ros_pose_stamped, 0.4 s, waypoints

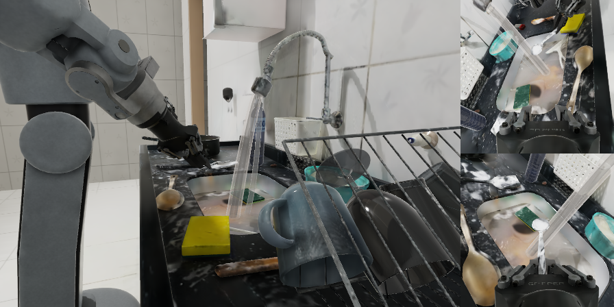R 298 -293 96, 66 31 -69, 65 -70 31, 13. L 297 9 150, 36 -65 -67, -92 -11 -39, 42. Camera 105 -843 245, 41 89 -20, 91 -42 0
right_pose: {position: {x: 0.2984, y: -0.2931, z: 0.0958}, orientation: {x: 0.831, y: 0.390, z: 0.397, w: 0.002}}
right_gripper: {position: 0.0130}
left_pose: {position: {x: 0.2968, y: 0.0094, z: 0.1504}, orientation: {x: 0.632, y: -0.659, z: 0.394, w: 0.104}}
left_gripper: {position: 0.0422}

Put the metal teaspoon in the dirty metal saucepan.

right_pose: {position: {x: 0.2945, y: -0.2349, z: 0.1027}, orientation: {x: 0.767, y: 0.503, z: 0.397, w: -0.019}}
right_gripper: {position: 0.0000}
left_pose: {position: {x: 0.2974, y: -0.0634, z: 0.1483}, orientation: {x: 0.547, y: -0.745, z: 0.364, w: 0.116}}
left_gripper: {position: 0.0401}
